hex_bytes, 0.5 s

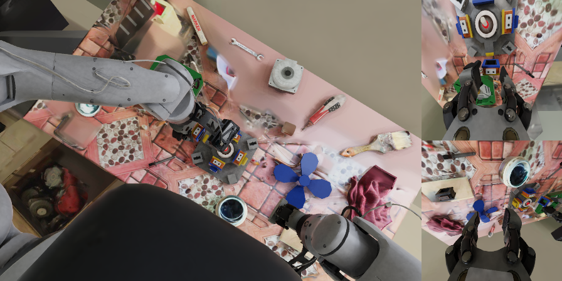R 167 938 -30, -25 96 16, -80 -29 52, 52. L -37 992 176, 22 96 -15, -59 1 -81, 37. Camera 1078, 0 99 15, 100 0 0

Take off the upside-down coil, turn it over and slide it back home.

8008008008008008008FC7BA7F08ED82C7F0759FFF
